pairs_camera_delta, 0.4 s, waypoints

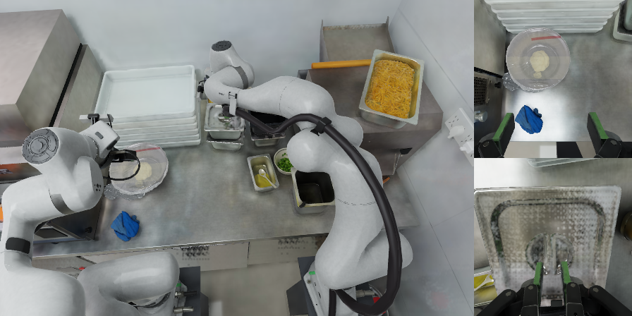R -44 -198 1172, 2 51 86, 2 -86 51, 26. L -376 3 836, -3 8 100, 100 -8 3, 91. Camera 1099, -2 -53 -85

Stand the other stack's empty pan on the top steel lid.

R: position x=+146 y=+25 z=-53 rotation rx=+17.1 ry=+5.4 rz=-7.2 grip=-1
